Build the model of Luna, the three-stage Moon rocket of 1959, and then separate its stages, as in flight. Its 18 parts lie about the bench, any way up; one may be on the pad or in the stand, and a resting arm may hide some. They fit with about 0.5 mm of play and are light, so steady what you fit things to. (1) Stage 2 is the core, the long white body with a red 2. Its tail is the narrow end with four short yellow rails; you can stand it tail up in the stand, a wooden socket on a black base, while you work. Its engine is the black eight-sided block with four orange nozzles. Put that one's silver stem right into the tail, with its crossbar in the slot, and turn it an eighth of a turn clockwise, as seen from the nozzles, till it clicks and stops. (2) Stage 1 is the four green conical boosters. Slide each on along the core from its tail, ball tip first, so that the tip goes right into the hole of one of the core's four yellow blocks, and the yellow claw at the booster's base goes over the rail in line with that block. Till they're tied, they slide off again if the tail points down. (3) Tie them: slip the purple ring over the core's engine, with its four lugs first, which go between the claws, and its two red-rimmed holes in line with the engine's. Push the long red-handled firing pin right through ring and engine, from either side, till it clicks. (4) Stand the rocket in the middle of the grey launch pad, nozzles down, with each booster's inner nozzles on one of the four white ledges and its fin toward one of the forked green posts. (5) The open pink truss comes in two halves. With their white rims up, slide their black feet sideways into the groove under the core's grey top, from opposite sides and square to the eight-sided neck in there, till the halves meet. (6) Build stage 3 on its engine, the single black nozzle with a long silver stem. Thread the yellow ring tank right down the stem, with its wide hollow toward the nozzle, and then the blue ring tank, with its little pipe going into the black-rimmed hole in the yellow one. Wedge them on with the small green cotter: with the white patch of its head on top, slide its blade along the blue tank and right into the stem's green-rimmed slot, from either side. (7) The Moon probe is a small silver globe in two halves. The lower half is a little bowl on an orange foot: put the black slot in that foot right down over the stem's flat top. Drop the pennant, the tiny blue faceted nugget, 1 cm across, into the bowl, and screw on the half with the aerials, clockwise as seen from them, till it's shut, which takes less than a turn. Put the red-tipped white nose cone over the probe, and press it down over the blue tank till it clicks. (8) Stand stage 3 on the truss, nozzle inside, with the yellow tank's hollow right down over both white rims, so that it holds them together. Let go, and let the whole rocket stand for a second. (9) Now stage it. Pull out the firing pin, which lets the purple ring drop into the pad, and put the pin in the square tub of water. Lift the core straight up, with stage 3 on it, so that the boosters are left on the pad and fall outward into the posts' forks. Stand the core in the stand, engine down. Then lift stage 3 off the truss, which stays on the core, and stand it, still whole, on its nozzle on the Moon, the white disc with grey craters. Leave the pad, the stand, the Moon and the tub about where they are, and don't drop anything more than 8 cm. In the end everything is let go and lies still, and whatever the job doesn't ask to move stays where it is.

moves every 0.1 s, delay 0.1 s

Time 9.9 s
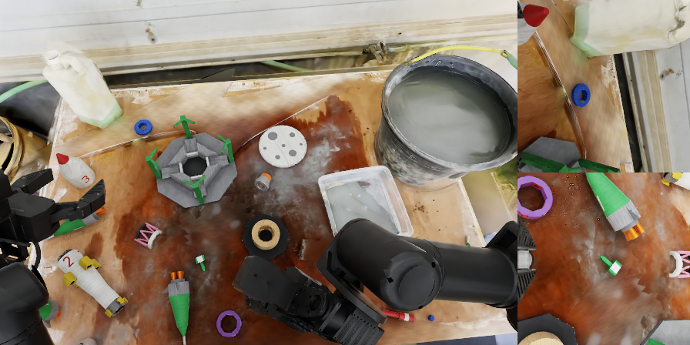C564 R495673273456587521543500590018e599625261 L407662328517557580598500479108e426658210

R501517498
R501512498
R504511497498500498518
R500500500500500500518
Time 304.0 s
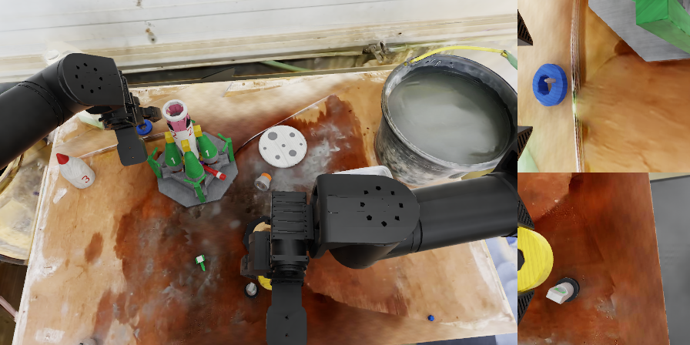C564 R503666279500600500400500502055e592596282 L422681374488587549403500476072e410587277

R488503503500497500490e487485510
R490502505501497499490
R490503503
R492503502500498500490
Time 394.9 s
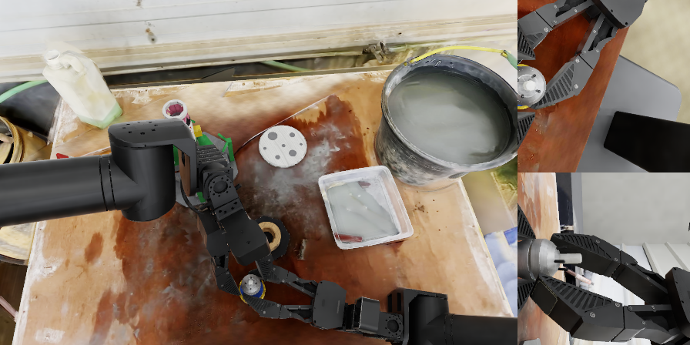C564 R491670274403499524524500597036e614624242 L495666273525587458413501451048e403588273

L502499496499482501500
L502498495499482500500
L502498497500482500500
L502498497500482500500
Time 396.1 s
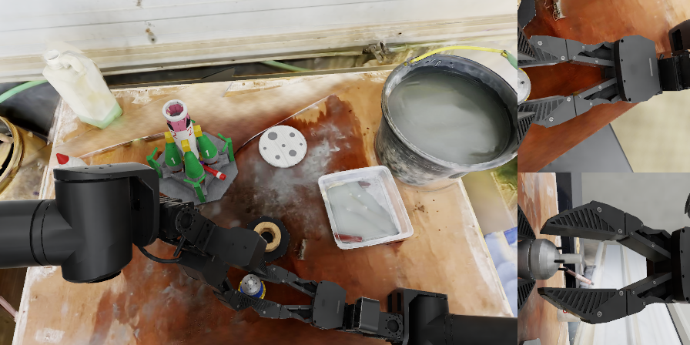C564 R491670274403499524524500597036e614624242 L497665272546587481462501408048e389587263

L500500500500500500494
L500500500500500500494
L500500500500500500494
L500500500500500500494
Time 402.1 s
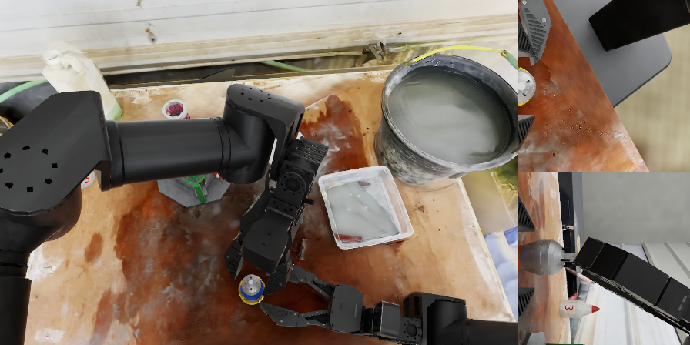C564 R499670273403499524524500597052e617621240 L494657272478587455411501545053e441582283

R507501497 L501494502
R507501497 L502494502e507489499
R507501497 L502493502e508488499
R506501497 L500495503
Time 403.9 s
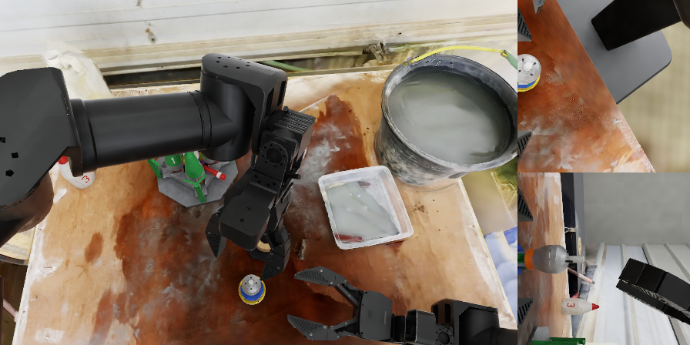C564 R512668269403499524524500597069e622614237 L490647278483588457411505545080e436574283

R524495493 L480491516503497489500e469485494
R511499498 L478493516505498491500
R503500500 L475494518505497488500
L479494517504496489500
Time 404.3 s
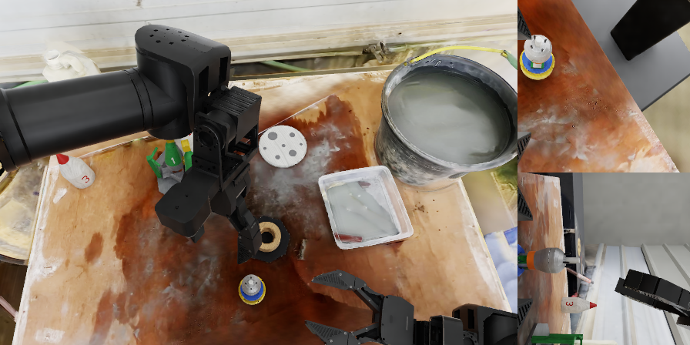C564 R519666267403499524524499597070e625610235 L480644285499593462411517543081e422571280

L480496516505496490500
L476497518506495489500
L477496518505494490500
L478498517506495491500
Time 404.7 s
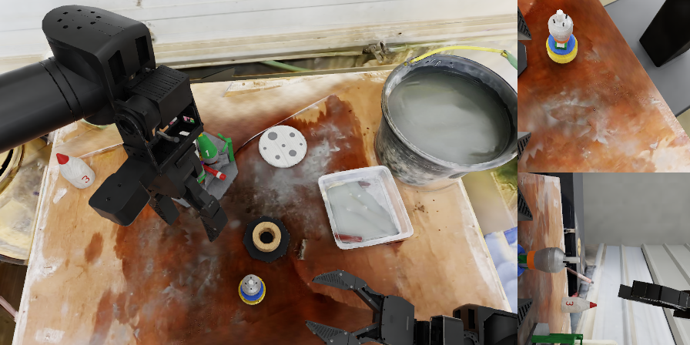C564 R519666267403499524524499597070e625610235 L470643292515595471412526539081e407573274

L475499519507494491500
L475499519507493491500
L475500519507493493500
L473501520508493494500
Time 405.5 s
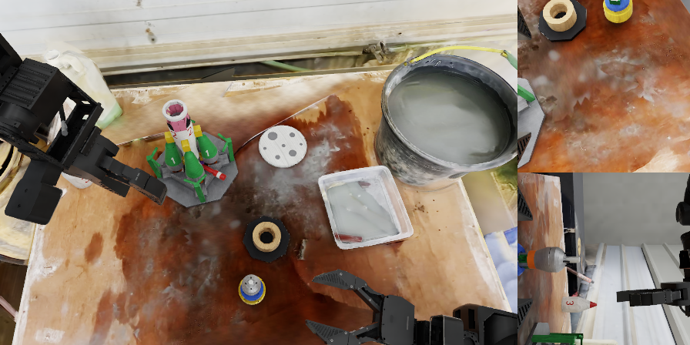C564 R519666267403499524524500597070e625610235 L447643309534594498410533530081e386582260

L483502511505495498500
L482503510505494499500
L476506515507493500500
L469507518507491500500
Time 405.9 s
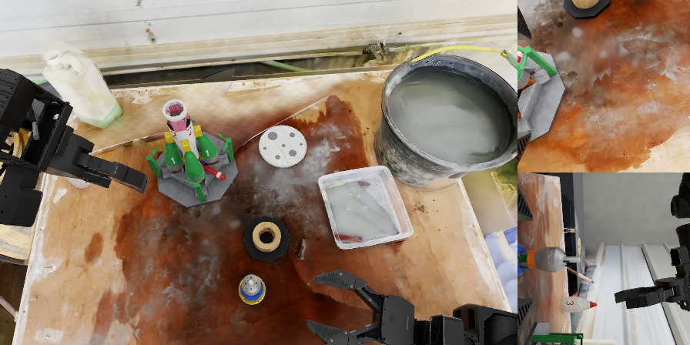C564 R519666267403499524524500597070e625610235 L437645315534593511408531525081e381585254

L483504511504495500500
L482505510505494501500
L474507515507492502500e489499484
L468508516507491502500e488498482
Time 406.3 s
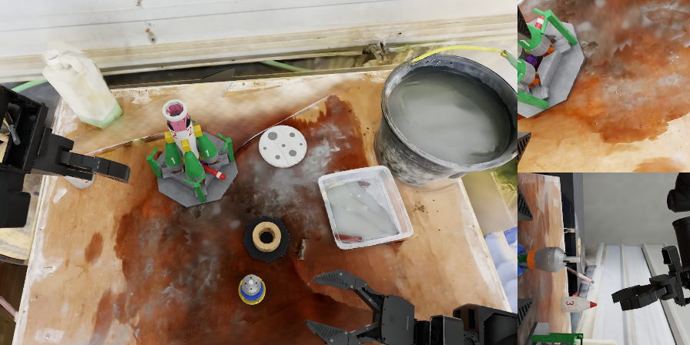C564 R519666267403499524524500597070e625610235 L428647320531593522405527518081e378587249

L481504509504495502500
L481505508504495503500
L474508513506493504500
L468511515507492504500
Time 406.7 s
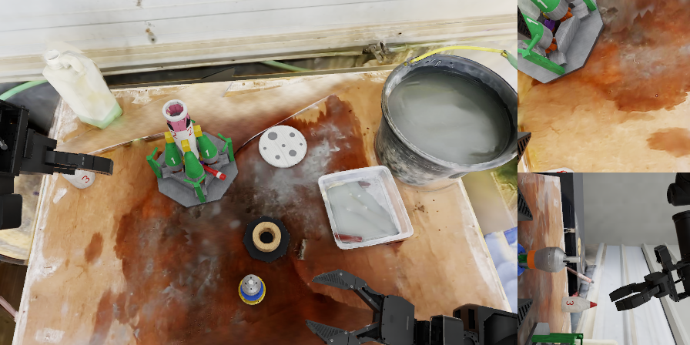C564 R519666267403499524524500597070e625610235 L417650325524592532403521511081e375586244

L482507508504495502500
L481507507504495504500
L473509511505493506500
L470511511505493506500
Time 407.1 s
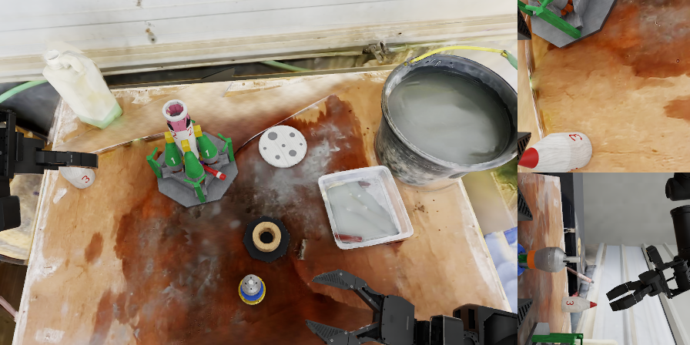C564 R519666267403499524524500597070e625610235 L407653330514590541401514504081e373588240

L482508507504496504500
L485507505503496503500
L484508505503496503500
L485508504502497503500
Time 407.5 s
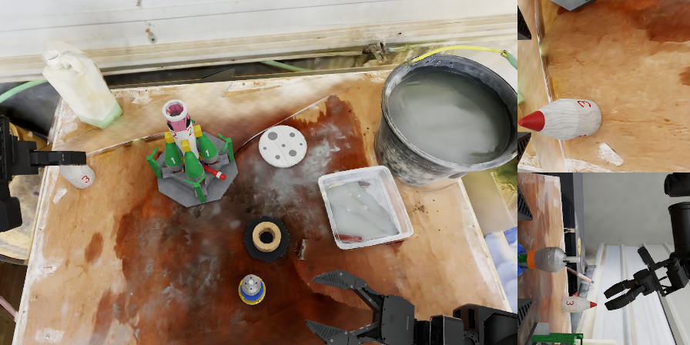C564 R519666267403499524524500597070e625610235 L398656333505588546400507497081e372589238

L489507503501497503500
L490505503501497503500
L491505502501498502500
L493505501501499502500
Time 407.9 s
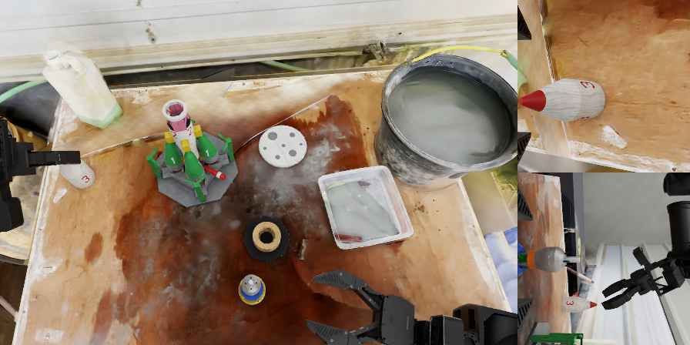C564 R519666267403499524524500597070e625610235 L393658335500588548400503493081e371589237

L493504501
L493504501501499501500
L493504501501498501500
L495504500
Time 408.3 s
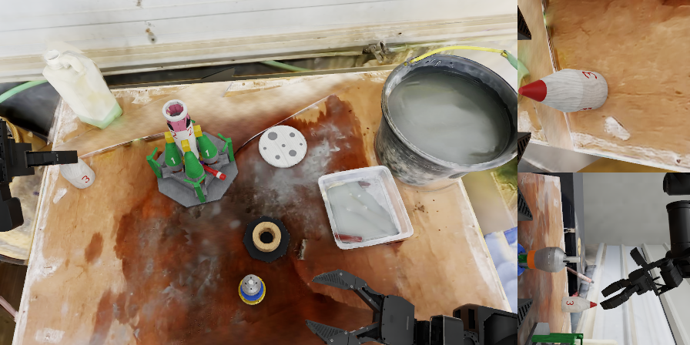C564 R519666267403499524524500597070e625610235 L391659336497587549400501492081e371589236

L497502500
L498501499
hold
hold
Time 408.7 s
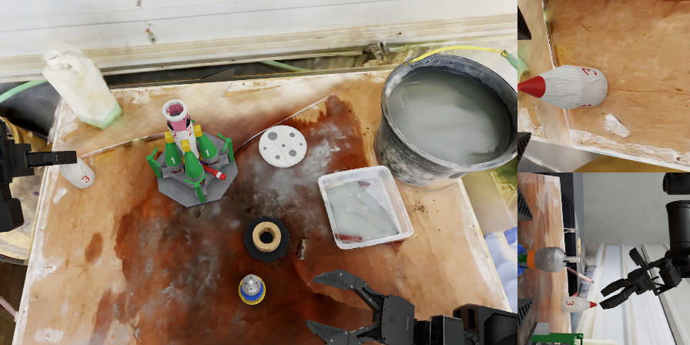C564 R519666267403499524524500597070e625610235 L390660336496587549400501491081e371590236

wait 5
L501514502501499501500
L501527503
L502533502
L502530505
L501527507
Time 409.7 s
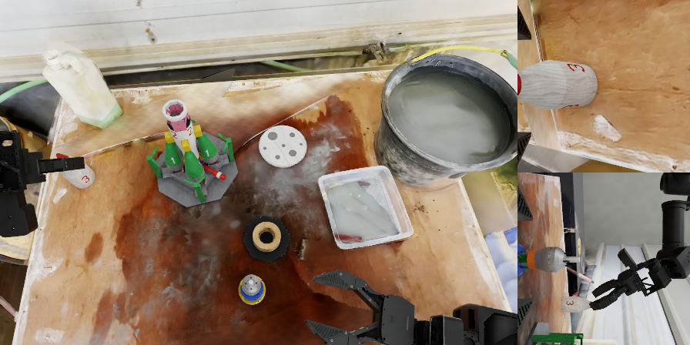C564 R519666267403499524524500597070e625610235 L390669337495586551400500490081e372592237

L500523506
L500518504
L500514504
L501513503
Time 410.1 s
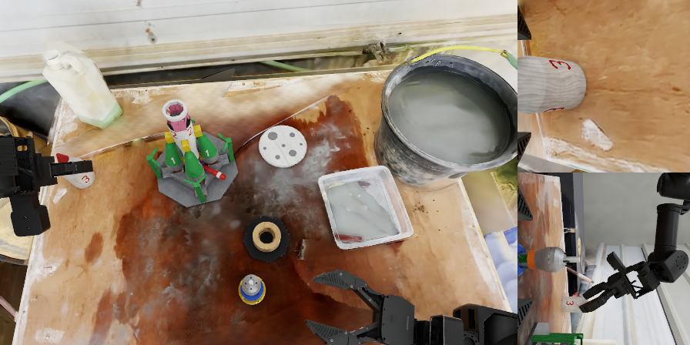C564 R519666267403499524524500597070e625610235 L389678340495586550400500490081e373595239

L501510503
L501509502
L501507503
L501508502
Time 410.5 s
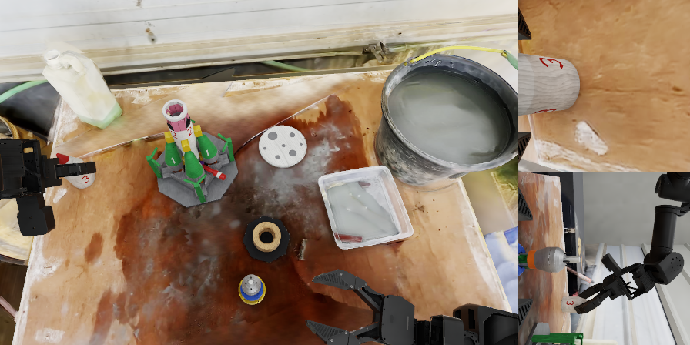C564 R519666267403499524524500597070e625610235 L389681341495586550400500490081e374596241

L501507502
L501506501
L501504501
L501503501500500500460
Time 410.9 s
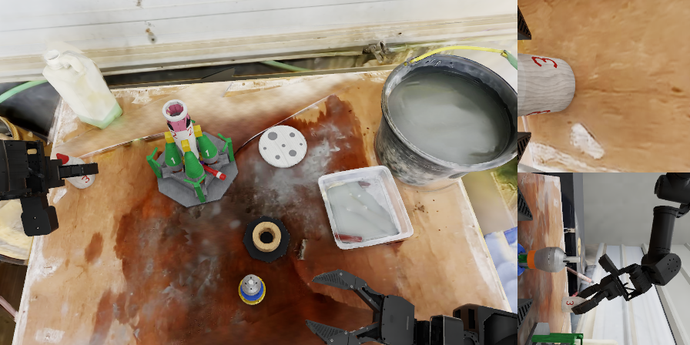C564 R519666267403499524524500597070e625610235 L389684341495586550400500490081e375597241

L501501501500500500460
L501501501499500500460
L501501500499500500460
L501500500500501500460
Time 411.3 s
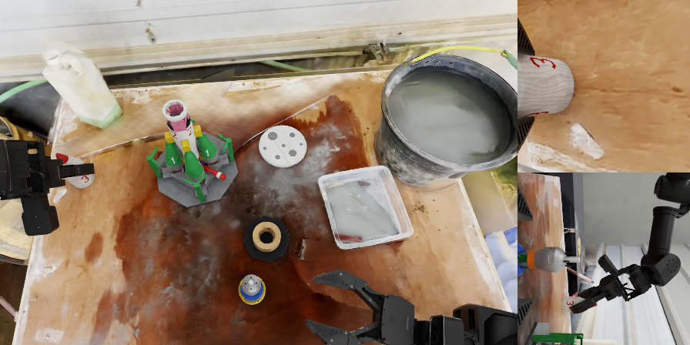C564 R519666267403499524524500597070e625610235 L389684342495586550400500490055e375597242

L501500500500501500460
L501501499500500500460
L500500500
hold
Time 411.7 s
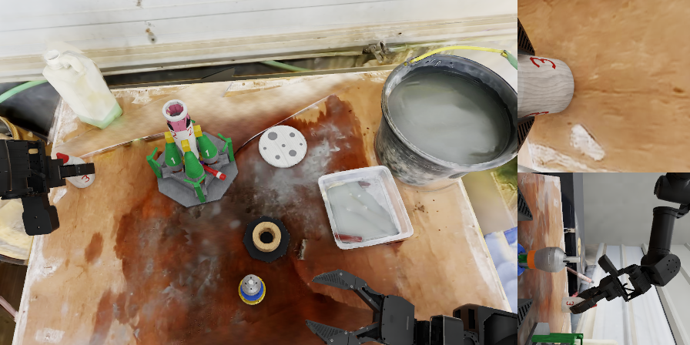C564 R519666267403499524524500597070e625610235 L389684342495586550400500491055e375597242

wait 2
L500488499
L500475499
L505461496501502501490
L512454490501504501490
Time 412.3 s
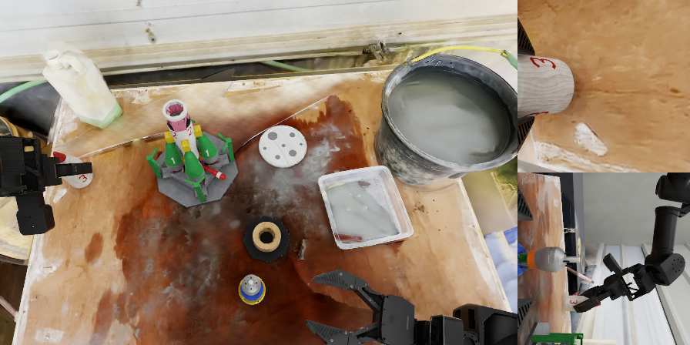C564 R519666267403499524524500597070e625610235 L390679340495587549400500491055e374595241

L520453483501507500490
L524453480501508500490
L527456477501510500490
L530458476501511500490
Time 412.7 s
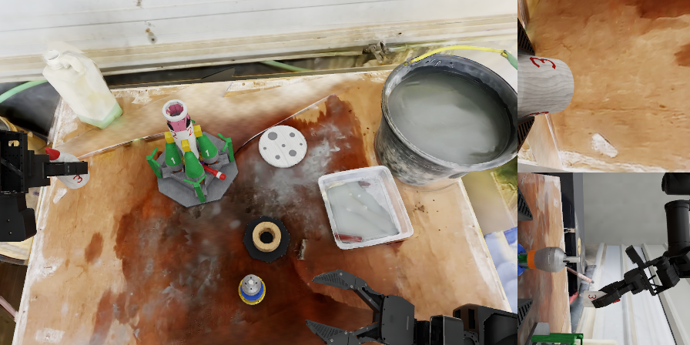C564 R519666267403499524524500597070e625610235 L399662331500588548400500501055e371590236

L532461475501511501490
L534464475501512501490
L531472478501511500490
L526477482502509500490
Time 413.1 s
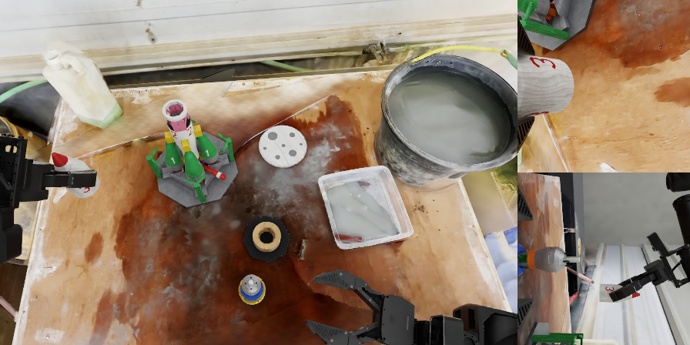C564 R519666267403499524524500597070e625610235 L413648321508588546402500518055e370586233

L524480482501508501490
L514487490501505501490
L516489491501506500490
L524487485501508500490
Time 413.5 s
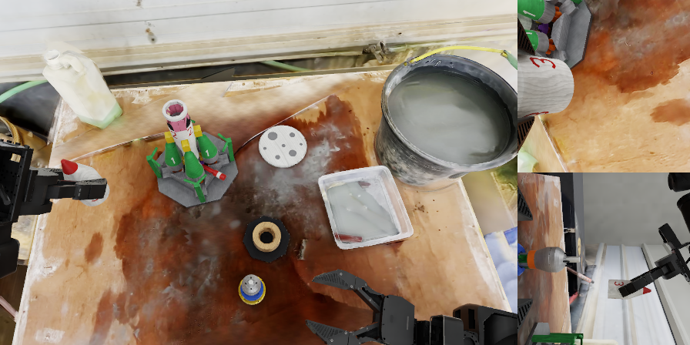C564 R519666267403499524524500597070e625610235 L422642314513588545404500527055e370585233

L529484482501509500490
L517490490501506500490
L517491491501506500490e501493502
L525490485501508500490
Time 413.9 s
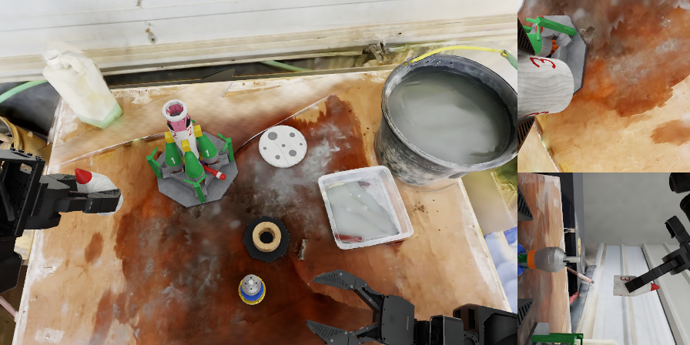C564 R519666267403499524524500597070e625610235 L431638308518588544407500537055e370584234

L531489481501510500490
L518493490501506500490
L518494490501505500490
L526494485501508500490
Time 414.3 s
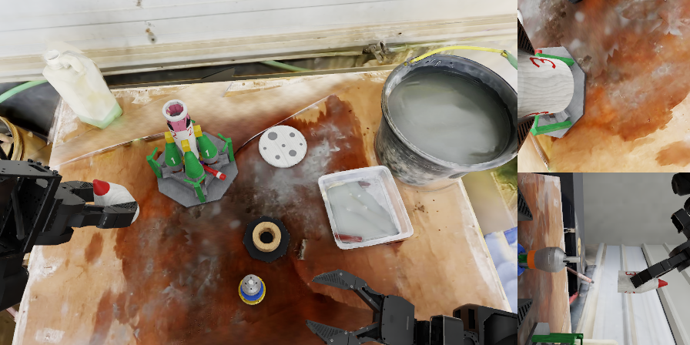C564 R519666267403499524524500597070e625610235 L440635302523588541412501547055e371582236

L532493482501510500490
L518495490501506500490
L519497490501506500490
L526497486501508500490
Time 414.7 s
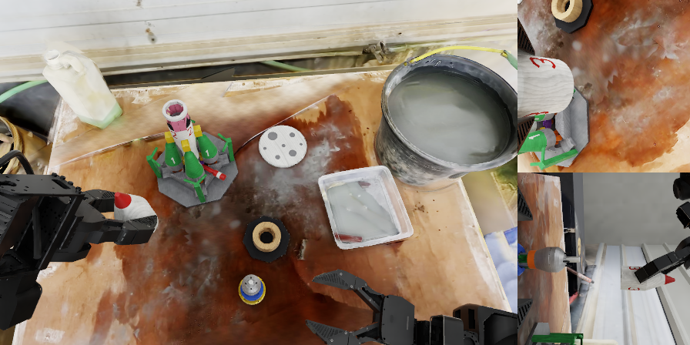C564 R519666267403499524524500597070e625610235 L450634296527588539417501556055e372581240

L532497482501510499490
L519498489501506500490
L521500489501506500490
L527501487501507500490
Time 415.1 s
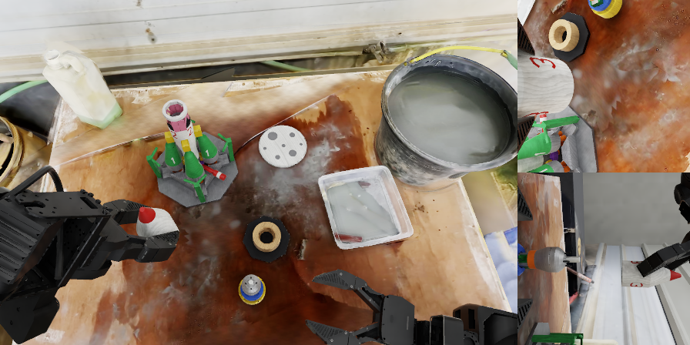C564 R519666267403499524524500597070e625610235 L460633291531588536424501565055e375580244

L532503482501509499490
L519502489501506499490
L520504489501506500490
L527506487501507500490
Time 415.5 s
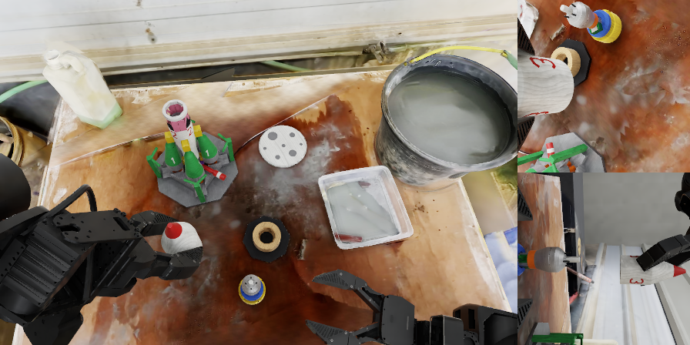C564 R519666267403499524524500597070e625610235 L470635286536587533431501572055e379580250

L532509483500509500490
L519506490500506500490e511497512
L519508491501505500490e511498512
L524509490502506499490
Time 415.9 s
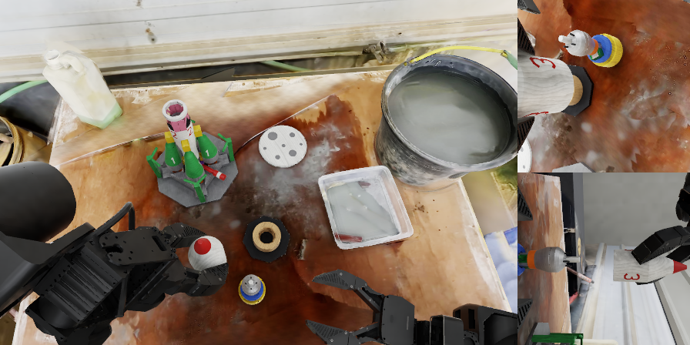C564 R519666267403499524524500597070e625610235 L480638281539587530438501579055e384581258

L526511487501507499490
L517508491500504500490
L514508493500503500490
L513508495500503500490
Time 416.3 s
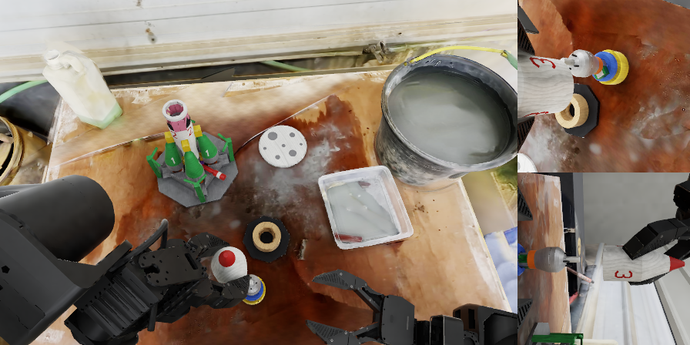C564 R519666267403499524524500597070e625610235 L489641277541587528444500583055e390582263

L512508495
L510506497500502500490
L508504498
L507503498501501499490
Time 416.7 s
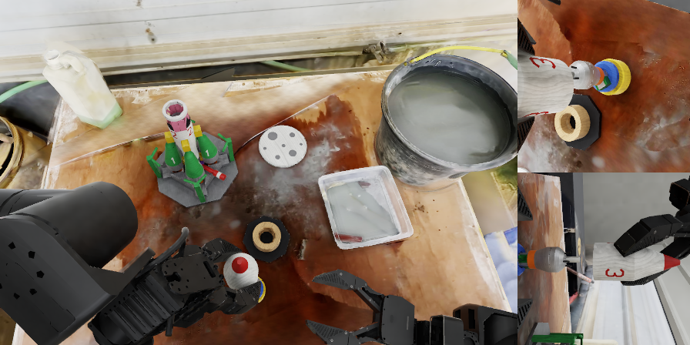C564 R519666267403499524524500597070e625610235 L493644275542587526447500585055e394583267

L506503499
L506504497500502500490
L506503498
L505503499
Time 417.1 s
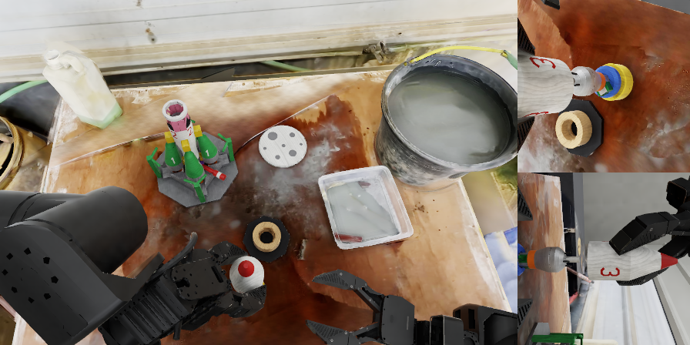C564 R519666267403499524524500597070e625610235 L495646275543587526449500586055e395585268

L503501500
hold
L501499502
L501499501
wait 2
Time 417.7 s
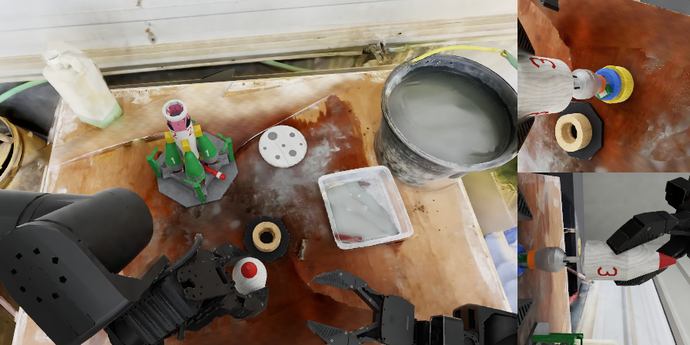C564 R519666267403499524524500597070e625610235 L496646274543587525449500586055e396585269

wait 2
L502506500
L502511499
L501517498
L500519498
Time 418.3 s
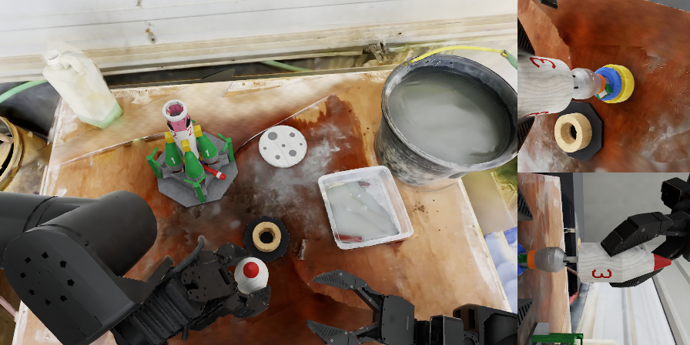C564 R519666267403499524524500597070e625610235 L497649275543586526449499586055e397587269

L500521497
L500522497
L499514497
L499512498
